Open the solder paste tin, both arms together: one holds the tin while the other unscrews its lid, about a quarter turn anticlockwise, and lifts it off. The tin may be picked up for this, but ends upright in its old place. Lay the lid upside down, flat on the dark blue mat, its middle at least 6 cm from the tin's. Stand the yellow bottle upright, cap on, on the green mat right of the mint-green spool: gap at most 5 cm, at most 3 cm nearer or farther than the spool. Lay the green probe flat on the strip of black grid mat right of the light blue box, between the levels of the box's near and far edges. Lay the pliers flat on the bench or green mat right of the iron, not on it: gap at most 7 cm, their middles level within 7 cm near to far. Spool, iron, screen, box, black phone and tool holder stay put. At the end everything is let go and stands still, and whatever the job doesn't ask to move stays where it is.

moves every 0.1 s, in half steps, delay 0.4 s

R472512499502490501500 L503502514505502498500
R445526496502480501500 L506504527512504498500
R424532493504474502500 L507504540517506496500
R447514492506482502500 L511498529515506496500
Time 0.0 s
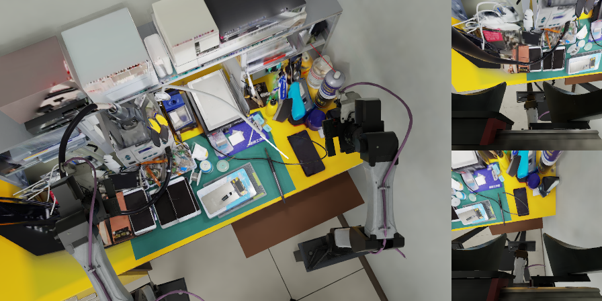C575 R582793338486589544597503525087 L413794291487589544596499528087

R448510490507482503492 L516494529517508496500
R438512493509480504492 L517494536519508495500
R422522490509474504495 L520492539524508495500
R445512491507484505500 L519488526519506495500
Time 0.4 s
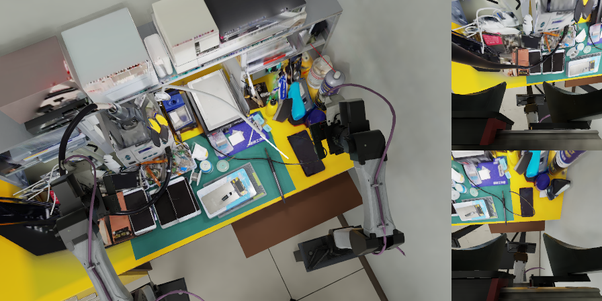C575 R574799338481590540593504536087 L412796295488587547596498528087

R446514489505484504500 L523486523519508495500
R438514493507480505500 L522482529523508497500
R422522490507474505500 L524482535524510495500
R445514491505482504500 L523484523519508495500
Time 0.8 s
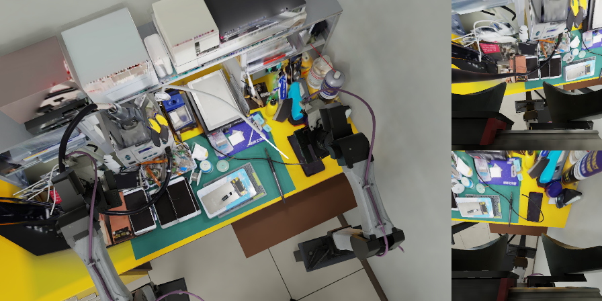C575 R563804337476589539588503548080 L412798300491584553597495525087

R445516491503482503492 L523484523519508495500
R434522495505480504492 L524482526521510496500
R420532493503474503500 L527480529524512495500
R443528495499480502500 L524480519519510495500
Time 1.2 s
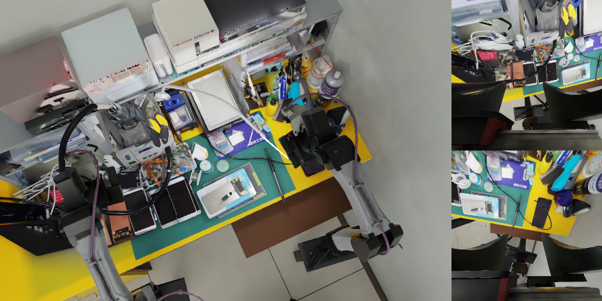C575 R553808337470588537581503558080 L414799305494580559597492521087

R443528495499480502500 L524480519519510495500
R433528495503476503500 L526478525521510496500
R414534491503468503500 L528478530524512495500
R439528489499476502500 L524480519519510495500
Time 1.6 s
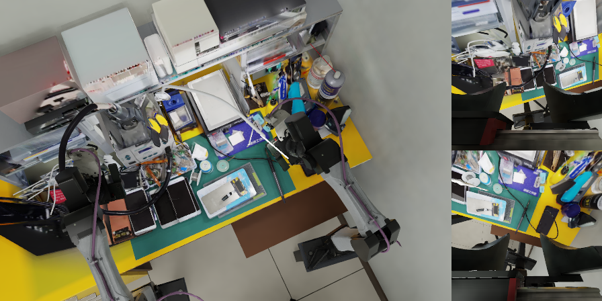C575 R543812336465587535574503567072 L415799310497576565598489517087

R439528491499476502492 L526480516519510495500
R430528491502472505492 L529476519521510496500
R415534489502466505495 L532474523524512495500
R440528487499474502500 L527476514519510495500
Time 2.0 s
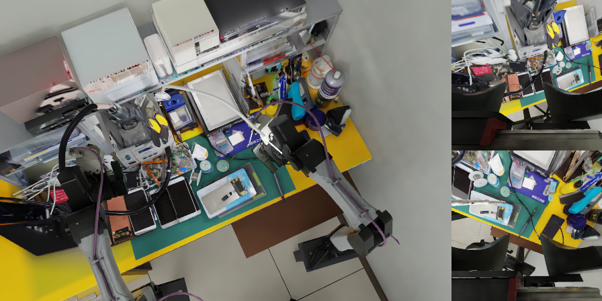C575 R533818335461586532566502575072 L417799314500571571598487513087

R438528488499474502500 L528478512518512495500
R428526490502472505500 L528476516521512496500
R411532489502466505500 L532474521523514497500
R434520491502474505500 L530476511517512496500
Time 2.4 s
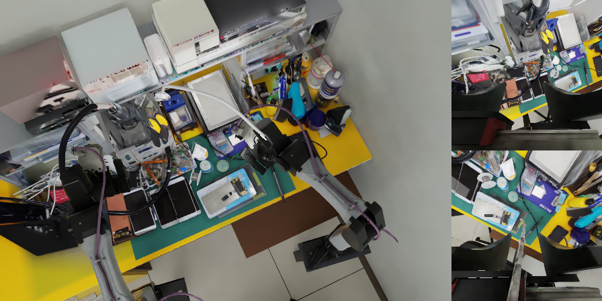C575 R523823335457586528556501583064 L419800317504565576598485508087

R431514494503474508492 L530476511517512496500
R420506498506472511492 L529474513521512496500
R407516494504466511500 L533474514524514495500
R410532496503470508500 L536474512524516495500
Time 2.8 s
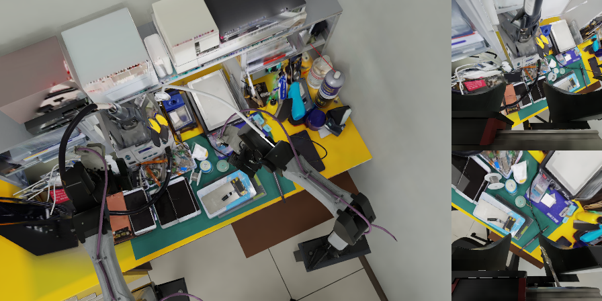C575 R514830333455587522545501589064 L421800321508560580599483503087

R419534500503476508500 L538474512524518495500
R431530503503482508500 L537474510521518496500
R446510503502488510500 L531474503517514496500
R455506504502490510500 L530474502514512497500
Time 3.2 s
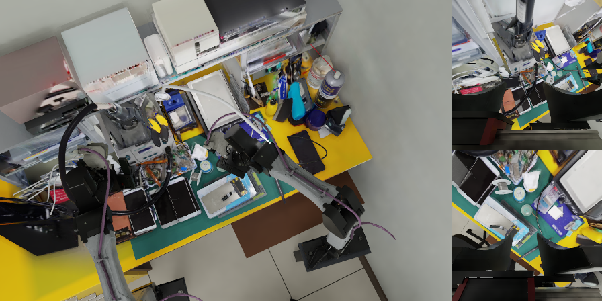C575 R504836333452586516534501594057 L423799324512553584598482497087

R456502505504492511500 L528472501516510498500
R457508503502494510500 L525472502516510498500
R461508500501494507500 L524474500514510497500
R467508501501494507500 L522474499514510497500
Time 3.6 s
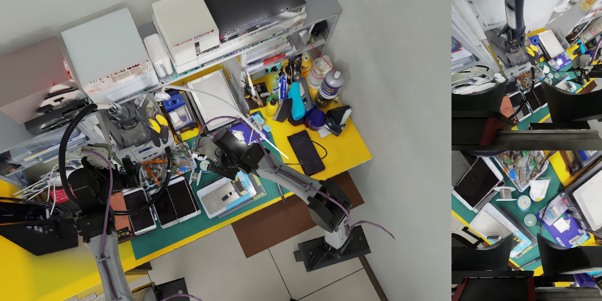C575 R497844333451586513528501596057 L426799326518548586598481490087

R469504502501496507500 L522474499512508498500
R470502500501496507500 L520474498512508498500
R470506498499496506500 L520472500513508499500
R472508499500496504500 L518474499513508499500
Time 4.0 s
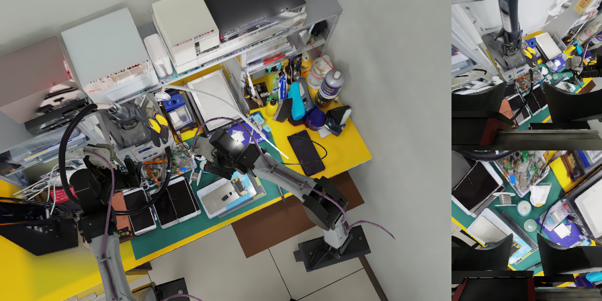C575 R494848334450585513527501596057 L428799327520544587597481487087

R475504498500496504500 L519474497512508498500
R477496499499496506500 L517474496509506500500
R477490499501496507500 L515472496509506500500
R478490499501498507500 L515472496511504500500
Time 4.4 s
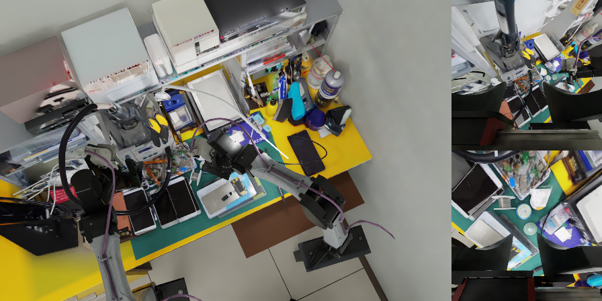C575 R492850335449585513526500596057 L429799327522542588597480485087

R478490499501498507500 L512472497511504500500
R479490498499498506500 L512474497509504500500
R481490498500496504500 L512474497508504501500
R481490498499496506500 L512474497508504501500
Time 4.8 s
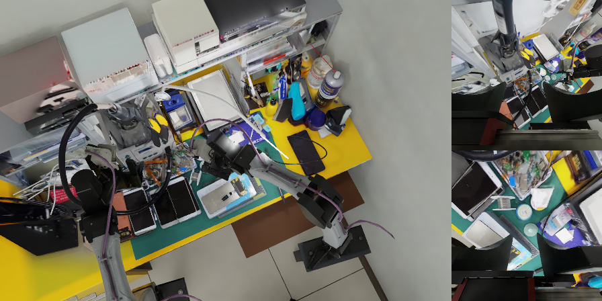C575 R492851334449585513526501597057 L430799328523541588597480484087

R479490498499496506500 L512474497508504501500
R479490498499498506500 L511474496509504500500
R479490498499498506500 L511474496509504500500
R481490498499498506500 L510476498508504501500
R481490498500496504500 L510480498506504501500
R481490498500496504500 L507480499506504501500
R479490498499496506500 L507480499506504501500
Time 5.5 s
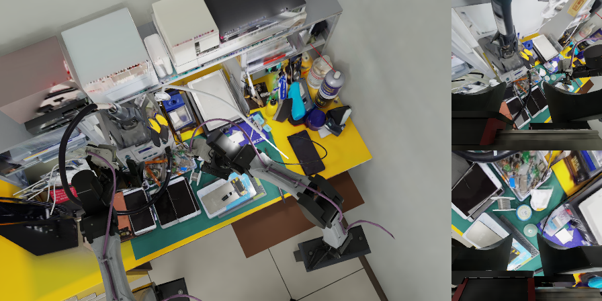C575 R492851335449585513526500597057 L430799327524541588597480483087

R479490498499498506500 L507480499506502501500
R481490498499498506500 L507480499506502501500
R481490498499498506500 L507480499506502501500
R481490498499496506500 L507480499506502501500
R481490498499496506500 L507480499506502501500
R479490498499496506500 L505482498506502501500
R481490498499498506500 L503486499
R481490498499498506500 L502490501
R479490498499496506500 L502494501
R481490498499496506500 L501496503
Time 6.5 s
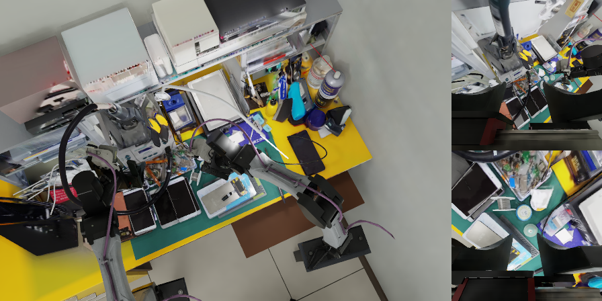C575 R492851335449585513526500597057 L431797327524539589596480482087

R481490498499496506500 L501496503
R468504503504492517494 L501496503
R456520507506488527494 L501496503
R470526498500488520500 L501496503
R482534490496488509500 L502496501
R475530493496490509500
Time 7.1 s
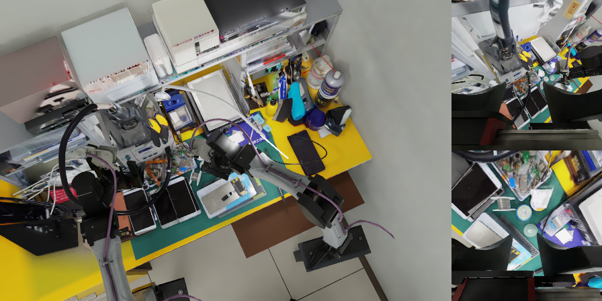C575 R491851335448584514526500597056 L431796327524538589596481482087

R477524497497492507500
R481526494496494505500
R480522496497494503500
R480520496497494503500
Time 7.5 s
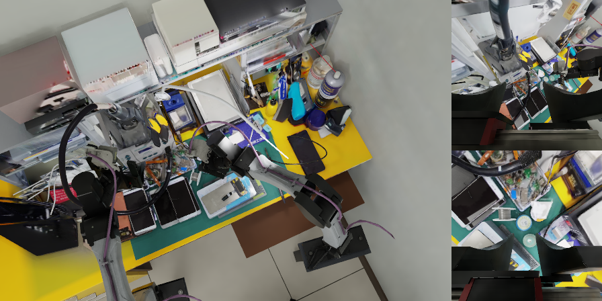C575 R486854336439578515523499597051 L431796327525538589596481482087

R484514497
R478506499499496506500
R474502500499496506500
R474506500500496504500
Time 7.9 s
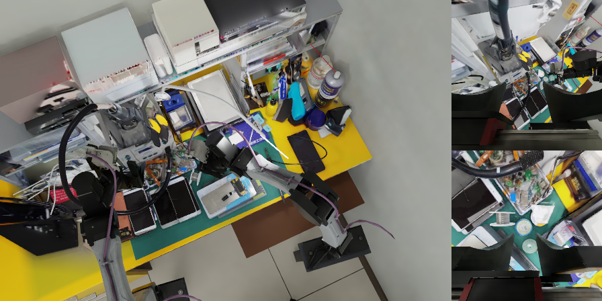C575 R484858337438577514522500598051 L431796327525538589596481482087

R472508499498496504500
R470498500499496506500
R469488502501496507500
R471482502502496510500
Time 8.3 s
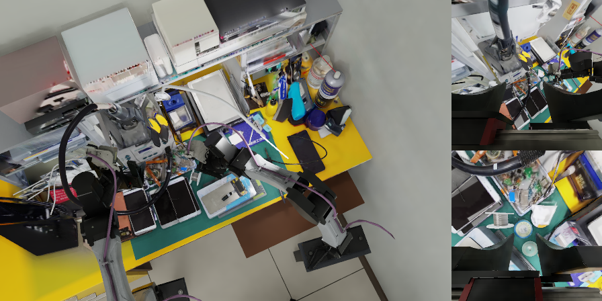C575 R484861337439578513522501598051 L431796327525538589596481481087

R471482501502496510500
R474482500503496508500
R477484499501496507500
R477484499501496507500
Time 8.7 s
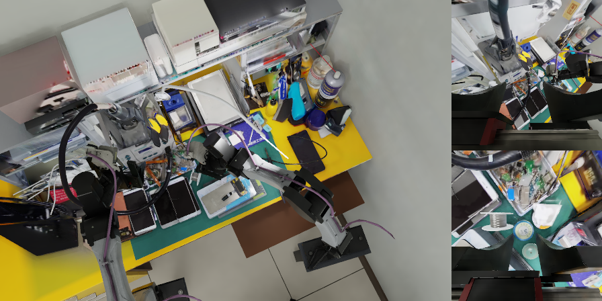C575 R484864337440579512521501598051 L431796327525538589596481481087

R477484499501496507500
R477484499501496507500
R477484499501496507500
R478486499501496507500
R485492500
R492498499
R496500500
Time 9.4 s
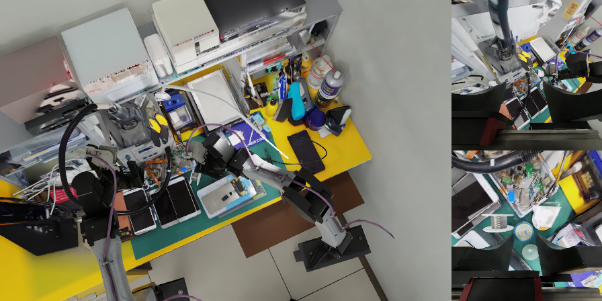C575 R482863337439578512521501598051 L431796327525538589596481481087

R496500500
R496498500
R496498500
R496498500
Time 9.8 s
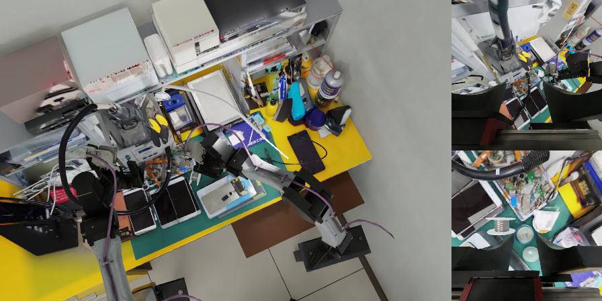C575 R481861337437577512520501598051 L431796327525538589596481481087

R496498500
R496498500
R496498500
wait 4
R500500500500500500460
R500500500500500500460
R500500500500500500460
R500500500500500500460
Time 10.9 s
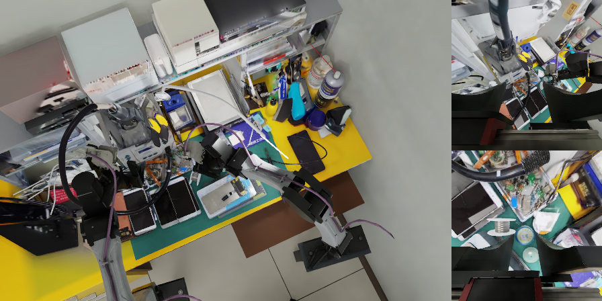C575 R480861337437576512519501598051 L431796327525538589596481481087

R500500500500500500460
R506480496 L511494490508506501500
R512460492 L524488480517512501500
R512432483497502503490 L536492468522516501500
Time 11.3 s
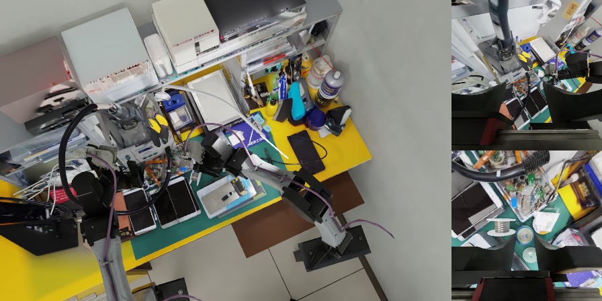C575 R480861337437576512519501598042 L431796327525538589596481481087

R509406475495502507490 L542512459518520499500
R488384467489506519490 L541526461512520498500
R472370459482510531490 L541532461509520500500
R478394464481510529490 L530532472504514500500
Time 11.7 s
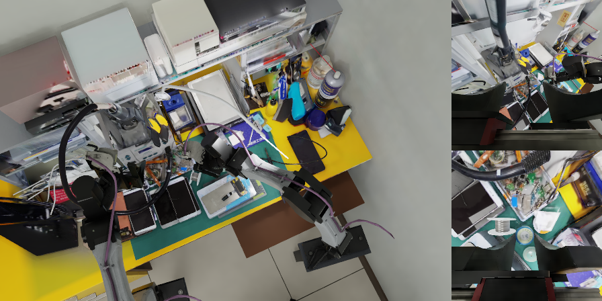C575 R481861336438578511520502598042 L433790326527529592596485477087

R480406456474510530490 L531532470506516501500
R481410448469512532490 L534534467510516502500
R484408436462512536490 L540538458512520503500
R491412426459512534490 L542536455512520503500
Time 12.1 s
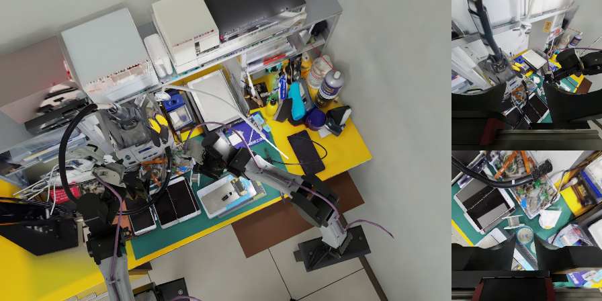C575 R480851331434575507522510597042 L439787321535517592594491466087

R500426424455512533490 L540540454512522503500
R506436426451512531490 L540544454511522505500
R513440431450512530490 L540548454511522505500
R515440437450510529490 L538550453511520505500
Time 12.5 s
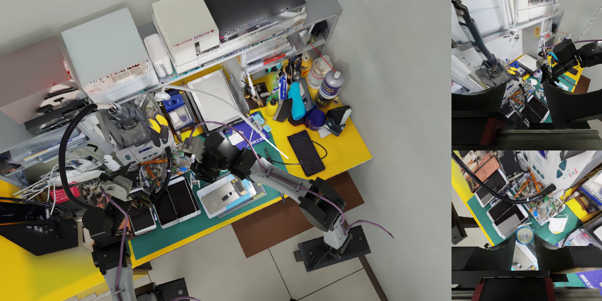C575 R475839326422563502524526594042 L444786315542506590591499458087

R517438442450508529490 L538554453510520507500
R519436447450508529490 L538556453508520506500
R523436453449506528490 L536558452508520508500
R526436461447506527490 L535562454509520508500
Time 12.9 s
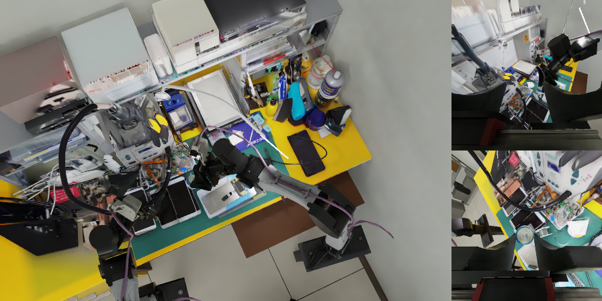C575 R472831317412546496522548585042 L451786307552496585585510448087

R529438469447504527490 L534564456509520508500
R531438474447504527490 L535568459507518509500
R533440479446504524490 L542570483501514507500
R533442488446504524490 L550566506502512505500
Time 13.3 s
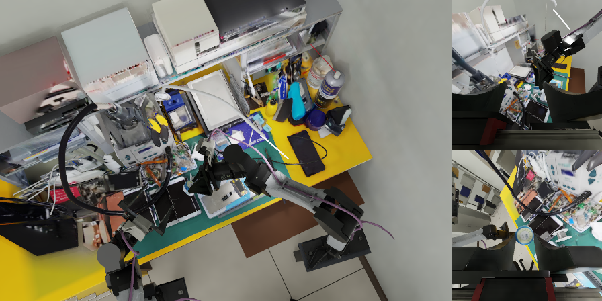C575 R472821311404528492513568573042 L457788299561488578578522442087

R534448493450504520490 L545560533
R530462496456504516490 L530562552492492499500
R527472499463506510490 L517560560489484500500
R524476504470506509490 L508554556491482500500
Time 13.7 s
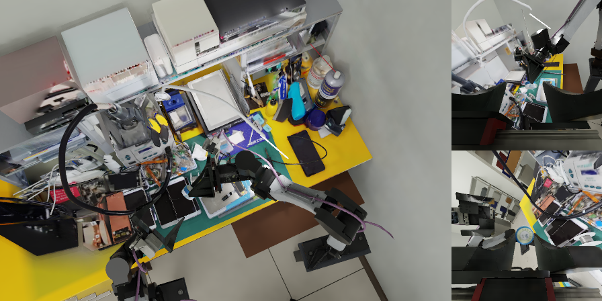C575 R472812307401507488499583556042 L465792291572484568568534435087

R521486507476506505490 L497546542493482501500
R518498508484506502490 L494548534493484501500
R518512510487508499490 L494548528493486501500
R515516511491508500490 L496556524489488500500
